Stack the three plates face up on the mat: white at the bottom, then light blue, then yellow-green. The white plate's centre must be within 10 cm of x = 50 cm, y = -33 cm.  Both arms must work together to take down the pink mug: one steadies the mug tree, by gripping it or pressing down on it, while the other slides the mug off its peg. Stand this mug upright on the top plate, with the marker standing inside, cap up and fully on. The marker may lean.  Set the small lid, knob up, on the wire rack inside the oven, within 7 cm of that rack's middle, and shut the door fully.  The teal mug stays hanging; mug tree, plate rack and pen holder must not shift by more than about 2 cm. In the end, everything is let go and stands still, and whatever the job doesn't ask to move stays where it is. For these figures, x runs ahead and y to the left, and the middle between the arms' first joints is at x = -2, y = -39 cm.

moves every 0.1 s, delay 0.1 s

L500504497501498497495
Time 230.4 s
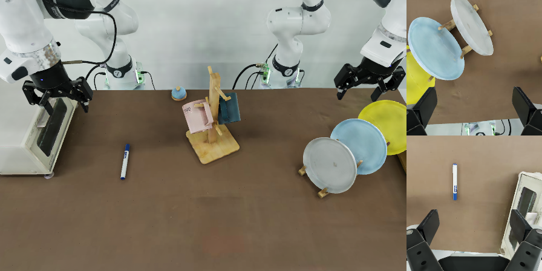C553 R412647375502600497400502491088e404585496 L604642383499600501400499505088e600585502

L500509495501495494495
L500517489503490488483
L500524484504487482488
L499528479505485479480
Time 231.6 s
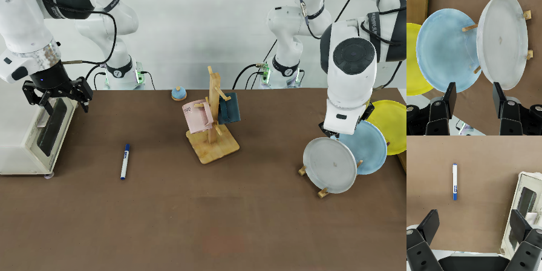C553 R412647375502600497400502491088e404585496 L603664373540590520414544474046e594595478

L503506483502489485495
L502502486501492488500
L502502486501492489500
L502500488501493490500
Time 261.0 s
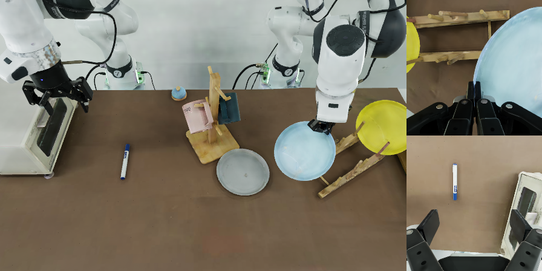C553 R412647375502600497400502491088e404585496 L592670377526596507414526456003e595589490

L470525510494497514498
L470526511494498515498
L468527510494499516498
L464531510493499518498
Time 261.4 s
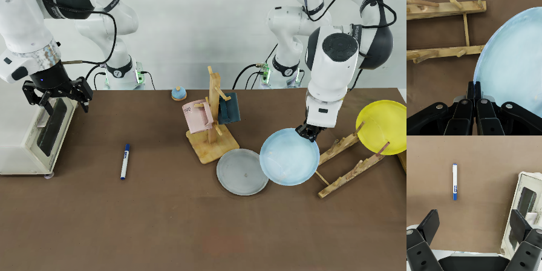C553 R412647375502600497400502491088e404585496 L584679377515599503411514456003e595589491

L473523511494499515498
L473524512494499515498
L470524512494499516498
L467526511493499518498
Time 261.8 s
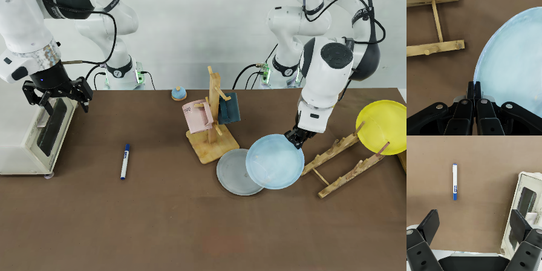C553 R412647375502600497400502491088e404585496 L576687376504600499409503458003e595589492

L465530512493499519498
L466531512493499519498
L469530511494499518498
L473529510494499516498
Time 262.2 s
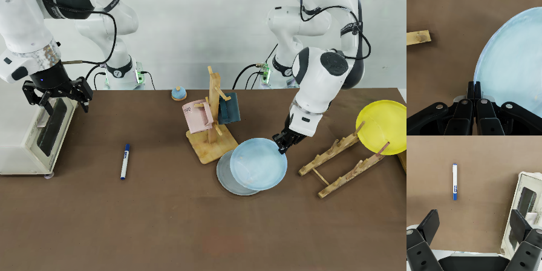C553 R412647375502600497400502491088e404585496 L564697378485599493409484462003e594589492

L477528507495498514498
L481525504496497512498
L487523503497496510498
L492521501498496508498
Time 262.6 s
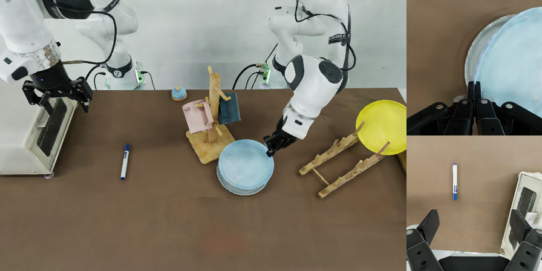C553 R412647375502600497400502491088e404585496 L557705380473596490410472466003e594589491

L497516501498495506498
L500514500498495504498
L501512501499495503498
L502511501499494503498
